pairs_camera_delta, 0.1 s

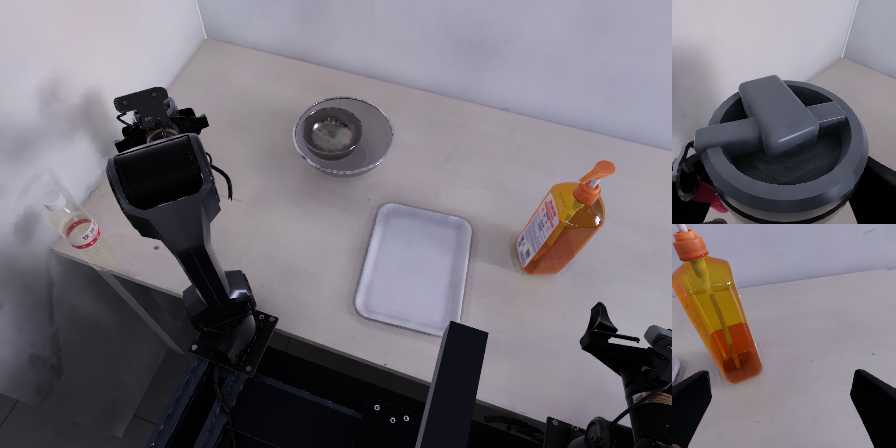R 438 150 706, 29 -58 76, 93 37 -7, 100. L -336 -194 918, -36 -46 81, 91 -35 21, 79. Camera 851, 0 -52 -85

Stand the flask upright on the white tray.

L: position x=-2 y=-14 z=-14 rotation rx=+2.7 ry=-1.1 rz=+0.8 grip=-41
